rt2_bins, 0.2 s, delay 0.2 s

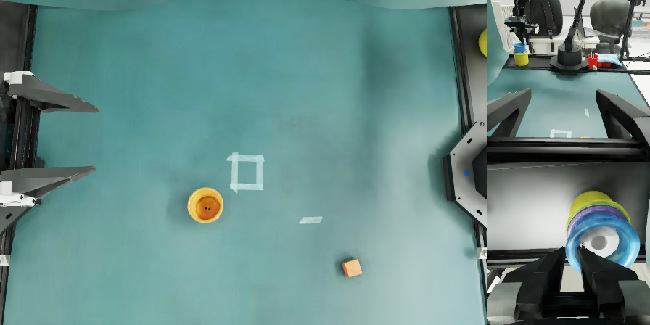R 238 -503 120, 0 0 -100, 100 -1 0, 11. L 1 183 307, 2 -100 -5, -100 -2 2, 66. Camera -133 4 790, 21 -1 -98, -1 -100 0

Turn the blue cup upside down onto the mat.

0 128 128 146 128 128 128 255 128 128 128 128 128 128 0
